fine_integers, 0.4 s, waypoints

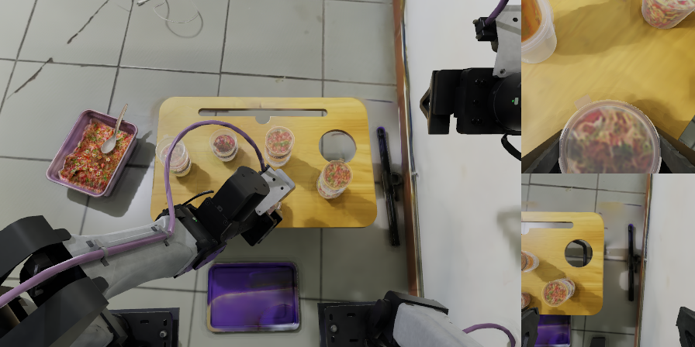R 275 -277 314, 47 0 -88, -1 -100 -1, 90. L 223 -39 27, 37 -49 -79, -77 -63 3, 52. Camera 58 -12 717, 31 -2 -95, -3 -100 1
27468,-27689,31448,-30443,195,-7566,8960,22324,-3855,2651,24554,-11449,8234,5216

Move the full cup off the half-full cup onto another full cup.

27469,-27686,31453,-30441,195,-7569,8960,22346,-4050,2782,24442,-11461,8295,4939
